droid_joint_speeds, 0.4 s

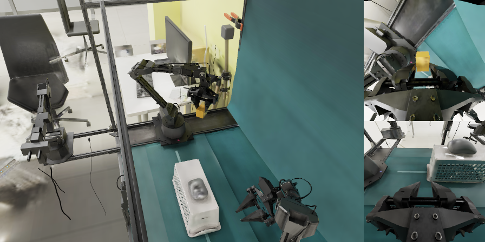R joints -43 30 9 42 100 -144, 108 -147 91, -90 0 -44, 0 100 0, 33. L joints 62 -42 39 0 88 -73, 135 395 204, 2 0 -100, 70 -72 1, 40. Camera -261 -604 1009, 22 74 -64, 96 -28 0

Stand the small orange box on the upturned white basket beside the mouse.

[0.00, 0.00, 0.00, 0.00, 0.00, 0.00, 0.54, -1.47, 0.44, -0.33, 0.02, -0.09, -0.48, 1.00]
